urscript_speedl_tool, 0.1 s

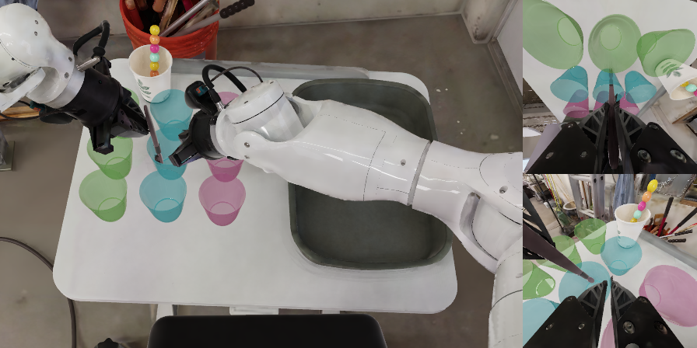R -106 786 524, -51 74 43, 70 7 71, 3. L -156 719 497, 52 84 15, -14 -9 99, 12. Camera 858, 2 87 50, 100 -3 0

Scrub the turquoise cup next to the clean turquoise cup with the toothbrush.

speedl(in_tool([0.000, 0.000, 0.000, 0.00, 0.00, 0.00]), a=5) # right
rq_move(255) # right
speedl(in_tool([-0.034, 0.001, 0.033, -0.07, -0.51, 0.01]), a=5) # left
rq_move(255) # left
